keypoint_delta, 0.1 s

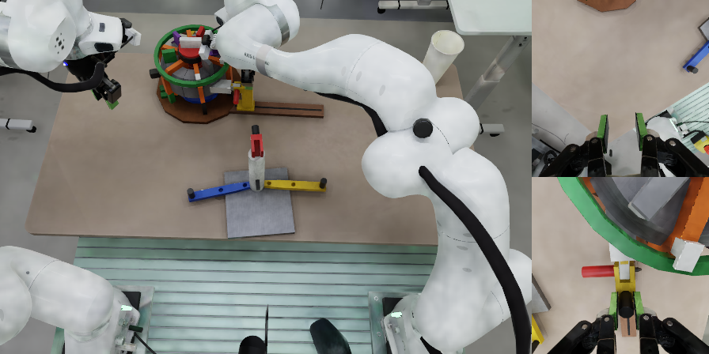R -32 910 723, 1 100 -1, 5 1 100, 17. L -342 769 560, 0 100 -1, 80 0 -60, 38. Camera 1036, 1 90 44, 100 -1 0

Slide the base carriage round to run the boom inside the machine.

R498501500500500518498500485 L500500500503500497496500503
